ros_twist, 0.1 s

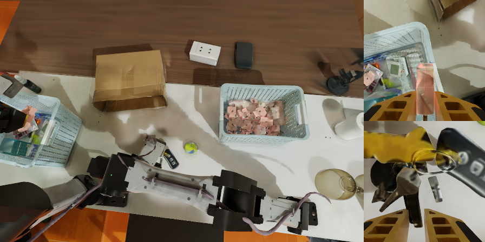R 103 131 58, 22 -10 -97, -33 -94 2, 13. L 190 453 260, 33 -10 -94, -35 -94 -2, 14. Camera 53 0 719, 31 6 -95, 8 -100 -4

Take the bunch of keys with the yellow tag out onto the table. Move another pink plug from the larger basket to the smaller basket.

right_twist: {linear: {x: 0.002, y: -0.002, z: -0.025}, angular: {x: 0.00, y: 0.00, z: 0.00}}
right_gripper: {position: 0.000}
left_twist: {linear: {x: 0.007, y: -0.027, z: 0.002}, angular: {x: 0.00, y: 0.01, z: -0.07}}
left_gripper: {position: 0.000}
